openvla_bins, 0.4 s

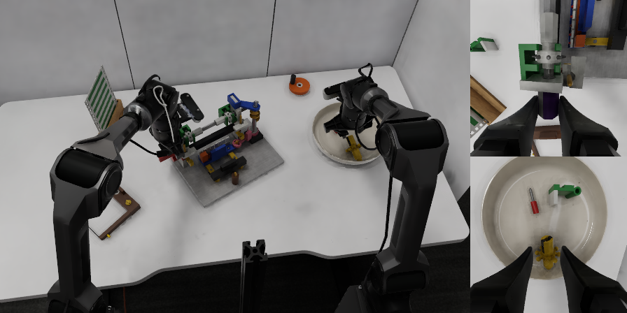R 300 -68 1213, 15 35 93, 95 -30 -4, 35. L -164 -26 1141, -6 44 90, 54 77 -34, 24. Camera 1039, 0 -57 -82

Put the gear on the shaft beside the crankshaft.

128 129 128 127 127 128 92 128 128 128 128 128 128 0
